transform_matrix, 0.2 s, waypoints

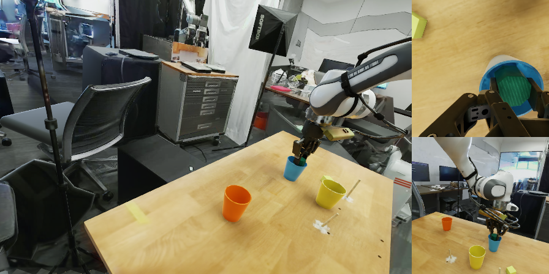R 671 -207 92, -2 0 -100, 12 99 0, 38. Camera 374 538 452, 69 -57 -44, -56 -81 19
matrix: -0.993 0.116 -0.021 0.671 0.116 0.993 0.003 -0.207 0.022 0.000 -1.000 0.092; gripper: 0.038

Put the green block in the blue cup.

matrix: -0.993 0.116 -0.003 0.677 0.116 0.993 0.001 -0.206 0.003 0.001 -1.000 0.087; gripper: 0.000
